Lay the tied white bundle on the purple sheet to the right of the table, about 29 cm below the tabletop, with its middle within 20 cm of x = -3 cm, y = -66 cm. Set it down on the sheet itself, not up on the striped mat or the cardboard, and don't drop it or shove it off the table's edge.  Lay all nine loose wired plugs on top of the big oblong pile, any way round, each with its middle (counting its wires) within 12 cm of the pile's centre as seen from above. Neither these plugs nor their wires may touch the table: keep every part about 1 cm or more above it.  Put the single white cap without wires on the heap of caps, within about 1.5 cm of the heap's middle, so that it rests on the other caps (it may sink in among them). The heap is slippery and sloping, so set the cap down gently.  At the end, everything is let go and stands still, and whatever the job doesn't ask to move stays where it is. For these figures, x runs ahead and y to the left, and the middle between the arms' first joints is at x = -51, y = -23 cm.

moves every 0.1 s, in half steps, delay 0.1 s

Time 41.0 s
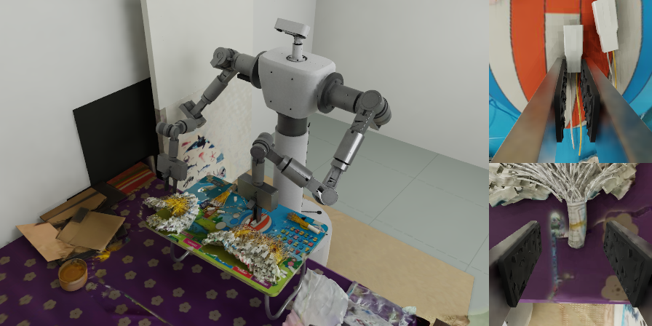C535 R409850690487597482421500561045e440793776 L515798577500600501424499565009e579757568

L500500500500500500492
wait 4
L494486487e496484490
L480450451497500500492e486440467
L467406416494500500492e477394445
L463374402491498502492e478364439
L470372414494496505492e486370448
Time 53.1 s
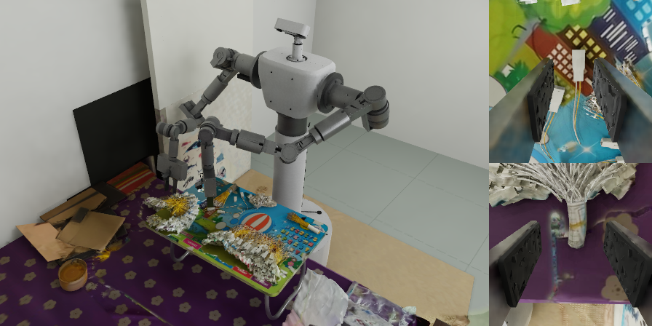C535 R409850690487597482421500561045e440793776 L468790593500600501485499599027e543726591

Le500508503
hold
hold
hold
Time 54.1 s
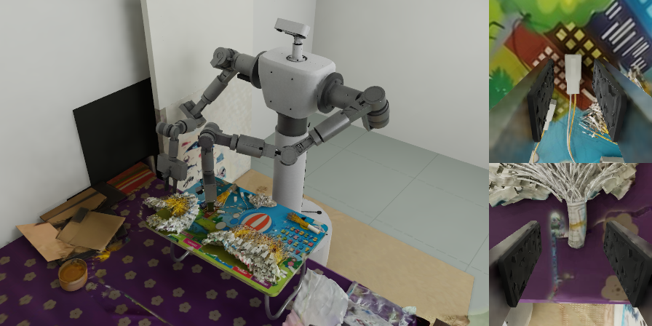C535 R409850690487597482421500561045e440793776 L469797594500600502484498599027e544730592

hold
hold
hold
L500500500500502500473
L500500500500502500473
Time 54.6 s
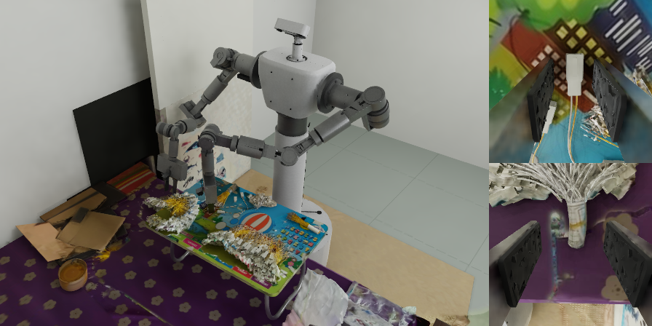C535 R409850690487597482421500561045e440793776 L469798594501600502484499599019e544731592

L500500500500500500491
L500500500500500500491
L500500500500500500491
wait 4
L503456473499492501491e501474483
L516356419496474501491e504410451
L528276388497462503491e510356434
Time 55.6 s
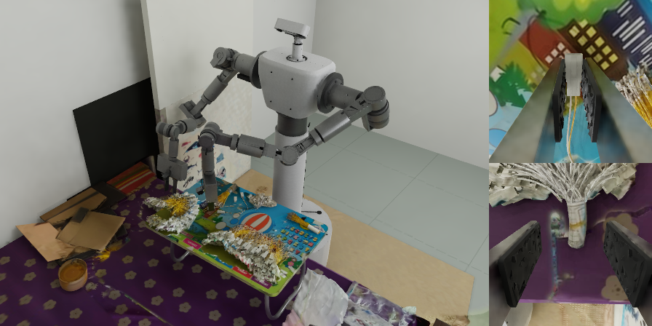C535 R409850690487597482421500561045e440793776 L470790589501600501480499598010e545727590

L526304415498470504491e513372448
L512408465498488504491e508440479
L505480493
hold
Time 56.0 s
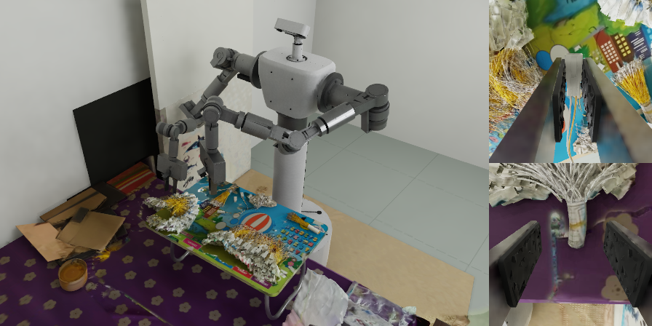C535 R409850690487597482421500561045e440793776 L474760574498600499463501593010e547707580

hold
hold
L504512478500490500491e505510493
L523538418498468504491e527542467
L551568357497446508491e554582440
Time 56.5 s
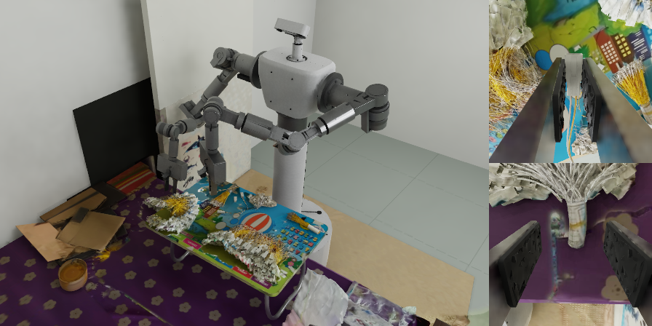C535 R409850690487597482421500561045e440793776 L474761571497600498458500591010e548710579

L583588317497432508491e574602430
L592582328495436507491e575592443
L573556383496456504491e554562465
L532526455499482501491e525528486
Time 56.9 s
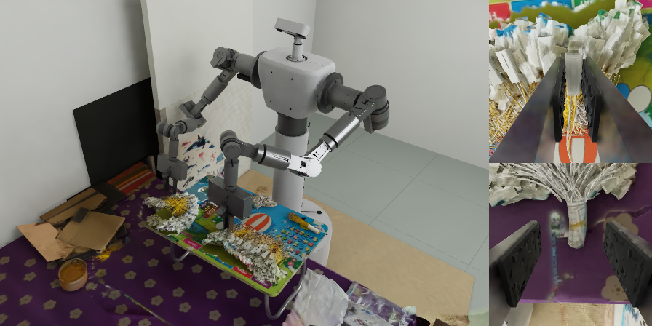C535 R409850690487597482421500561045e440793776 L490777537494600493423500564010e560726567

L506506492
hold
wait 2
L500500500499500501521
L500500500500500500521
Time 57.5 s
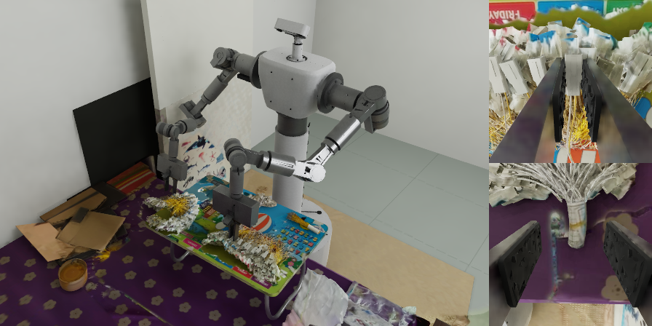C535 R409850690487597482421500561045e440793776 L493780534494600493420499560015e563730566

L500500500500500500511
hold
hold
hold
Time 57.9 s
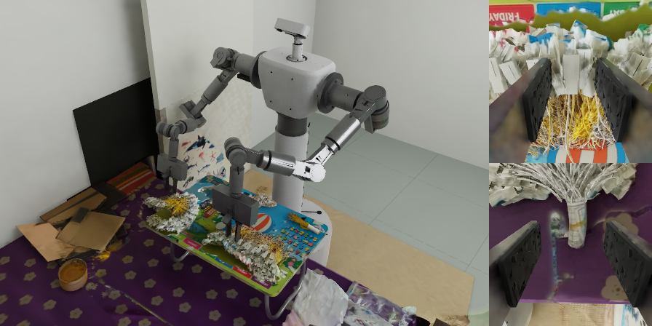C535 R409850690487597482421500561045e440793776 L493779534493599492420499560031e563729566

hold
L486476521500512500500e490480501
L466432561500536497500e479446503
L465422566500540497500e476436503
L483458535499520499500e489466502
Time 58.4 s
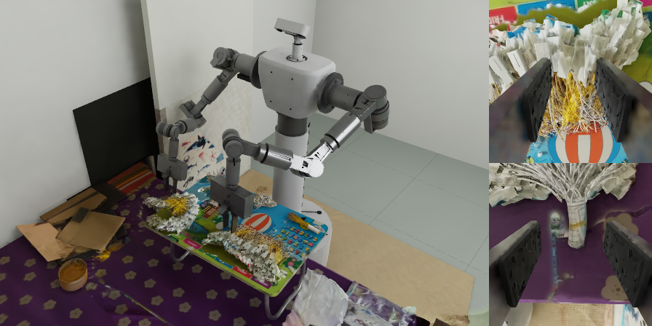C535 R409850690487597482421500561045e440793776 L488771541493600494430500572031e561724566

L497490506
hold
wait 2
L492510518500510500500e498506504
L475536565500538497500e489516515
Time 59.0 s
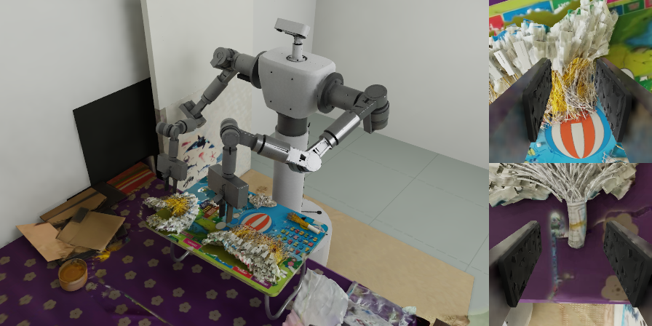C535 R409850690487597482421500561045e440793776 L486768545493600494436500577031e559721567

L461568621500568492500e480528529
L460590662502586490500e474534540
L474594677506588489500e474536543
L492584658506576489500e478530539
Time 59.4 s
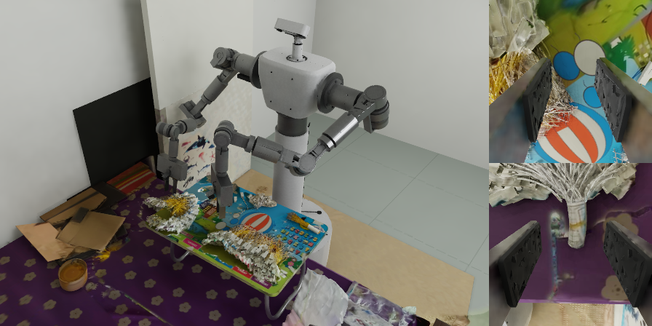C535 R409850690487597482421500561045e440793776 L480782570497600497481503598031e556726572

L499554606505550493500e486520526
L501522543503520497500e495510510
L500506508
hold
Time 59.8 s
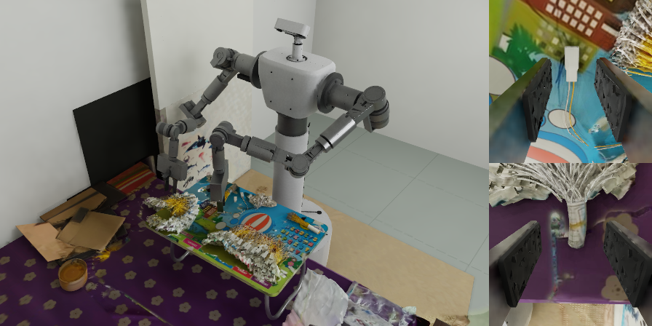C535 R409850690487597482421500561045e440793776 L480793589501600501512499599031e553730577

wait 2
L499512499e503506497
L499536496e507514496
L500540494e507516496
L503524497e506510497
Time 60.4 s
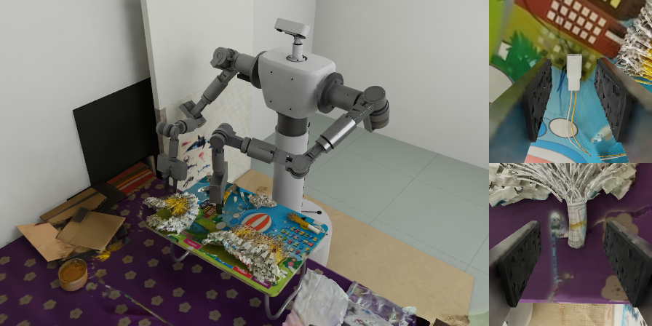C535 R409850690487597482421500561045e440793776 L479796589500600501513499599031e553731577

L500506500
hold
hold
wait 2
L500500500500502500470
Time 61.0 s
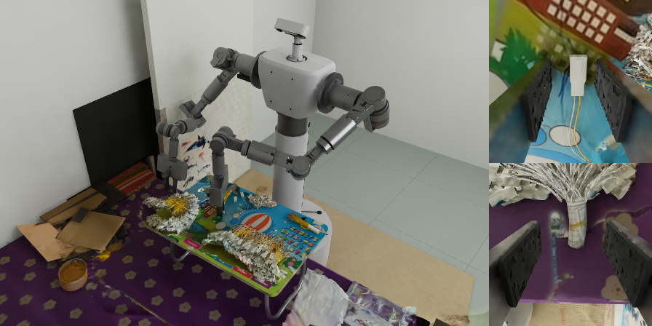C535 R409850690487597482421500561045e440793776 L479798589500600501512499599031e553732577

L500500500500502500470
L500500500500500500488
L500500500500500500491
L500500500500500500491
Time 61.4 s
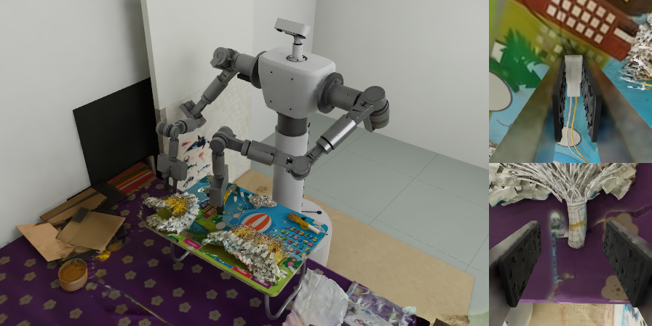C535 R409850690487597482421500561045e440793776 L479798589500600501513499599010e554731577

L500500500500500500491
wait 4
L496470463497482503491e503488492
L493408385494440508491e507460475
L499362334492412512491e510438464
L508382366495428510491e510446472
L507446442498470504491e503476489
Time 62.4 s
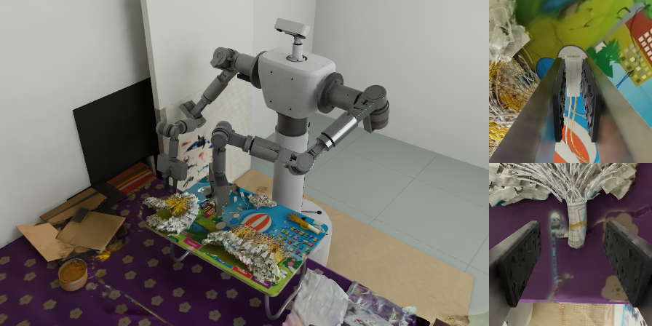C535 R409850690487597482421500561045e440793776 L478779566495600496470502595010e555725573

L503488489
hold
hold
hold
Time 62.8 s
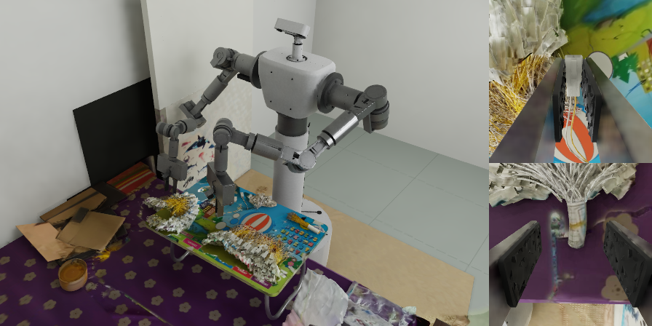C535 R409850690487597482421500561045e440793776 L480775560494600495461503592010e556722571

L506502471500480503491e506508497
L525508402501440507491e518524490
L551516357501412507491e526534484
L556520382500426503491e523528487
L528512450500468500491e510514493
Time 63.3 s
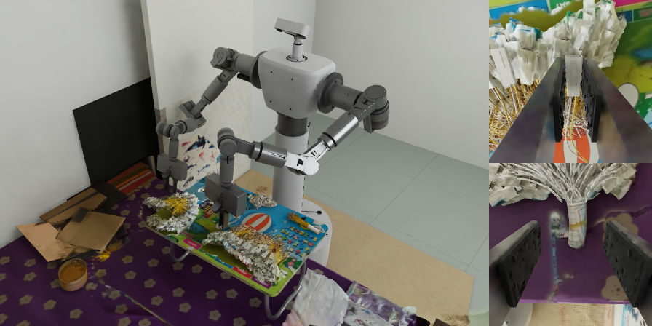C535 R409850690487597482421500561045e440793776 L485777541493599492426500567010e558725569

L506504489500494500491
hold
hold
hold
L500498500500500500521
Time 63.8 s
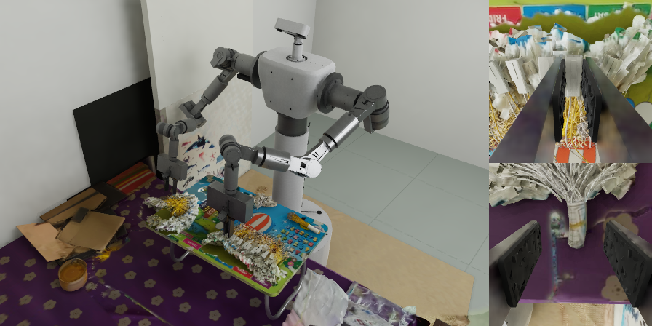C535 R409850690487597482421500561045e440793776 L489778536494599492420500560010e560727568

L500498500500500500521
L500500500500500500510
hold
hold
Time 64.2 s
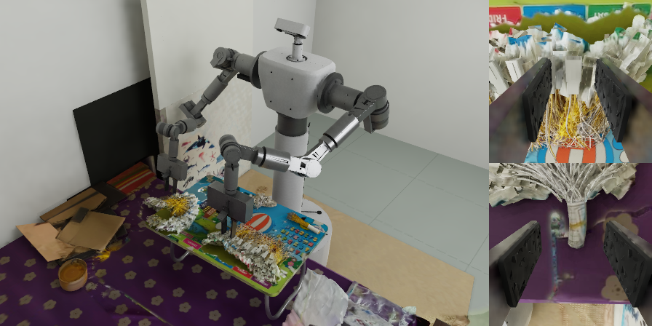C535 R409850690487597482421500561045e440793776 L489778536494599492420500560031e560727568

hold
L495488518500516500500e499500501
L484466560497552497500e491492505
L480454588497576494500e487486509
L486464574497562494500e487488509
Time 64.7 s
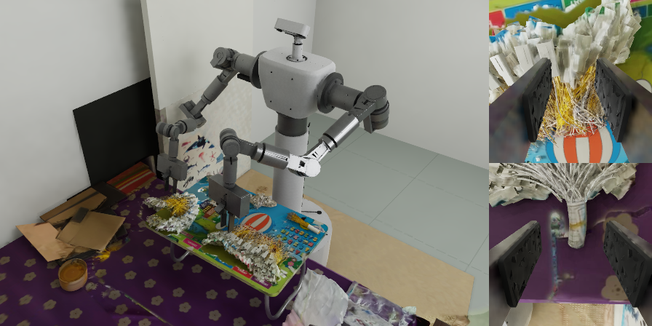C535 R409850690487597482421500561045e440793776 L487774544494600493438502578031e559726569

L495484534497526497500e496494504
L500496508
hold
hold
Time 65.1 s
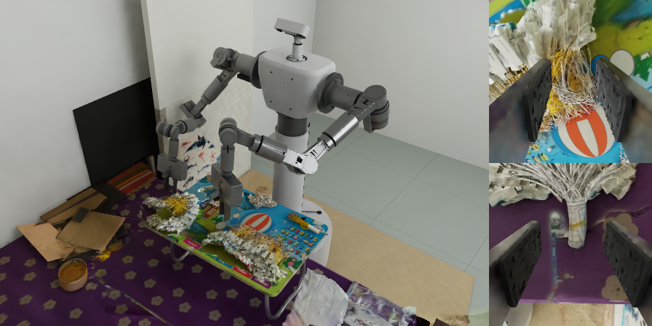C535 R409850690487597482421500561045e440793776 L485771552494600493455504589031e557725570

hold
L500502503500504500500e501504499
L499506517500514500500e500508503
L498512534500528497500e498516507
L499518550497542494500e497520511
L500524562497554494500e498526513
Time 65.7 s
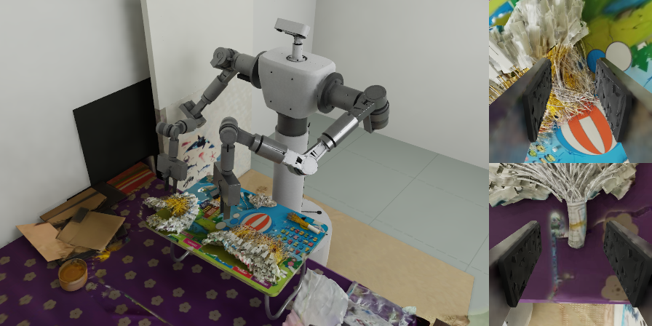C535 R409850690487597482421500561045e440793776 L485772556494600493469505595031e557727571

L502528579497566494500e498532515
L507530591499572493500e498536518
L511534598499578493500e496538522
L516534604499582493500e497540524
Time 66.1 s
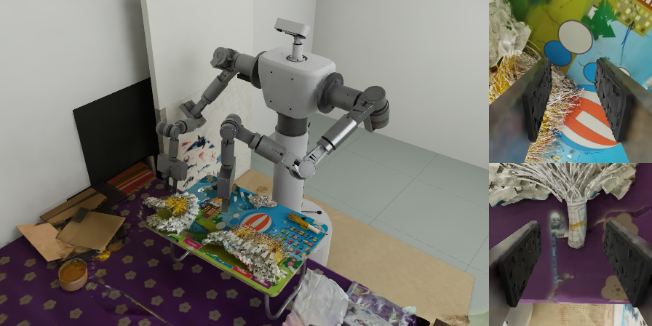C535 R409850690487597482421500561045e440793776 L485777572495600494519507598031e557733574

L523534609500584492500e497538524
L527532608502584493500e499538525
L531530604503580494500e499538525
L536528597503576494500e500534524
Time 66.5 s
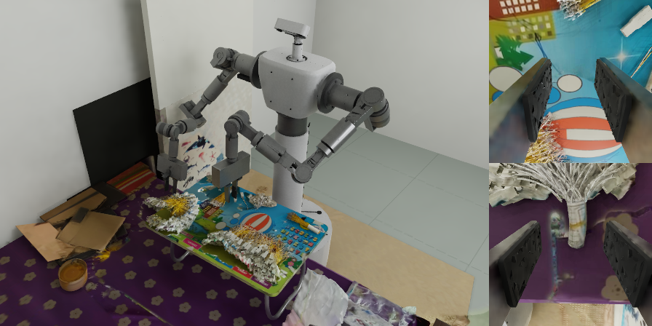C535 R409850690487597482421500561045e440793776 L490784595497600496574505568031e556741579

L537524588503570494500e499530523
L536520575503562494500e500526521
L531514561503550497500e500522518
L525510545501536499500e501516513
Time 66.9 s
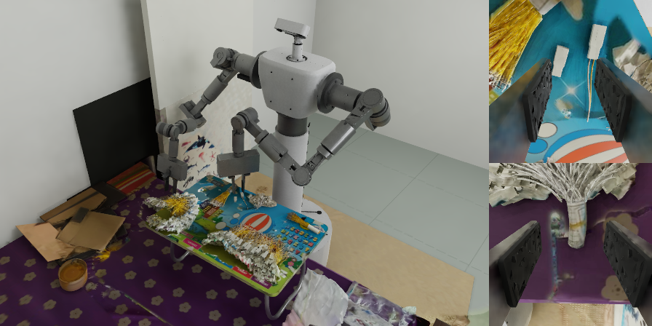C535 R409850690487597482421500561045e440793776 L497788612500600499597501524031e556747583

L514506528501522499500e500510508
L505504509500508500500e500504503
hold
hold
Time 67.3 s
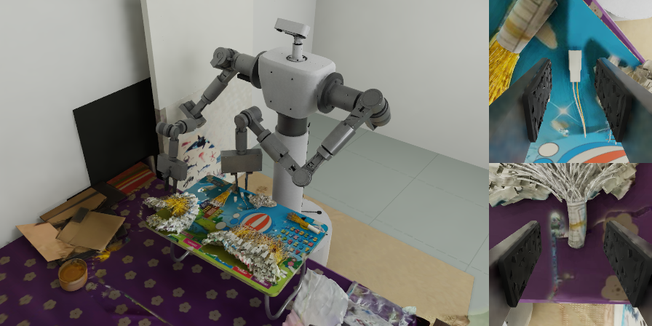C535 R409850690487597482421500561045e440793776 L500789617500600500599500510031e556749585

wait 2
L499516501500498500500e504508502
L497548503500494500500e512526505
L497556503500492500500e517530507
L501532501e508518503
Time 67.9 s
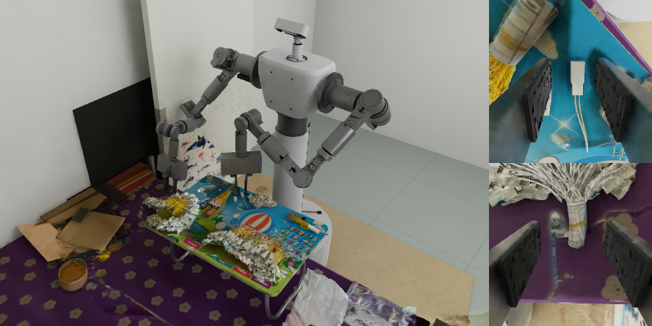C535 R409850690487597482421500561045e440793776 L499795619500600500599500512031e557752586

L501508501
hold
hold
hold
L500500500500500500470
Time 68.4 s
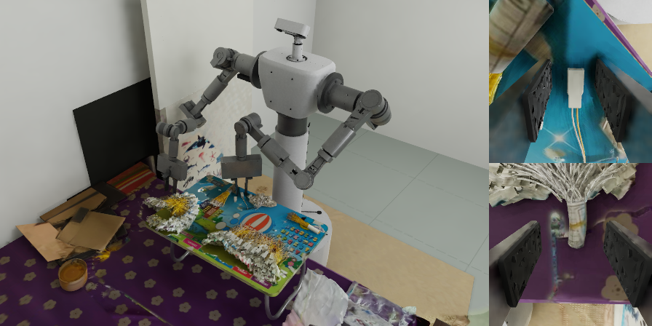C535 R409850690487597482421500561045e440793776 L499798619500600500599500513031e559754586

L500500500500500500470
L500500500500500500488
L500500500500500500491
L500500500500500500491
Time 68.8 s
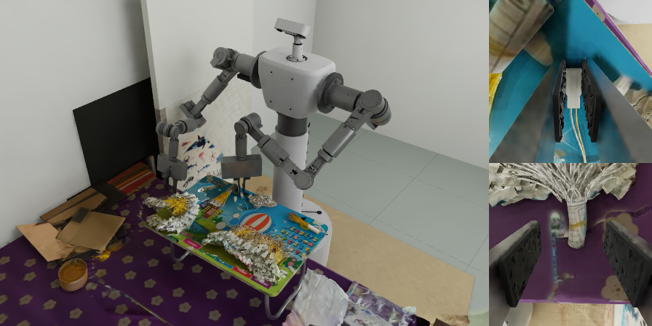C535 R409850690487597482421500561045e440793776 L499798619500600500599500513010e558752586

L500500500500500500491
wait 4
L488474487500492500491e491476490
L464412457500472506491e475426469
L449362441497458511491e468388459
L461380454498466510491e475402469
L484444479498486504491e489454485
